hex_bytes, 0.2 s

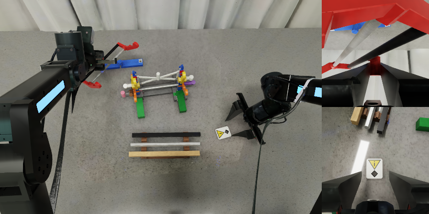R 233 713 216, -50 86 -14, -26 0 96, 51. L -210 626 429, 7 72 69, -100 4 6, 15. Camera 761, 0 93 38, 100 0 0

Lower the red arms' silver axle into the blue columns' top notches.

80080080080080080063E7D16DF7B48E18258C3FFF
